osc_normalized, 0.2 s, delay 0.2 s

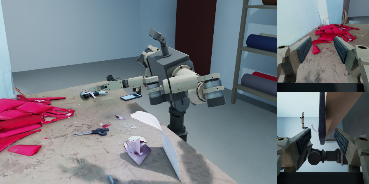R 187 -404 6, 46 89 0, 0 0 -100, 48. L 664 358 363, 69 -67 -28, -72 -67 -18, 46. Base. Head -8 58. Camera 877 1623 808, -31 -89 -34, -94 33 0

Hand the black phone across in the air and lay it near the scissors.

[0.009, 0.021, 0.000, 0.000, 0.000, 0.000, -0.26, 0.000, 0.000, 0.000, 0.000, 0.000, 0.000, -0.19, 0.000, 0.000, 0.000, 0.000, 0.000]
